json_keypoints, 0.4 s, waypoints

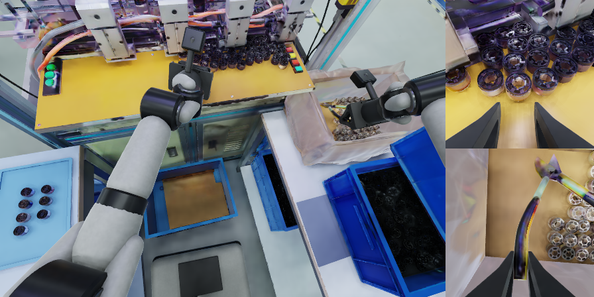R 507 -488 165, 33 0 -94, 8 -100 3, 13. L 668 -84 223, 78 -37 -50, -43 -90 1, 30. Camera 268 -40 652, 37 -14 -92, -16 -98 9
{"right": {"points": [468.0, -488.7, 278.5, 506.2, -472.1, 164.8, 508.8, -504.7, 165.6]}, "left": {"points": [574.3, -39.7, 283.1, 657.2, -107.0, 222.8, 678.5, -61.6, 222.3]}}

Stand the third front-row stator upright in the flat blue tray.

{"right": {"points": [474.9, -480.7, 249.3, 509.8, -468.1, 134.8, 511.6, -488.0, 134.9]}, "left": {"points": [583.8, -45.6, 283.9, 666.8, -113.6, 224.4, 688.7, -67.8, 224.2]}}
